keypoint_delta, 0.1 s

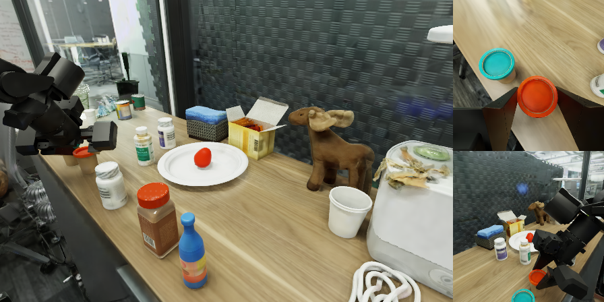R -337 256 516, -8 77 64, 99 0 13, 46. Camera 308, 0 45 90, 100 1 0

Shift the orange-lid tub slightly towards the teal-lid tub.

R500496500509499501491499498
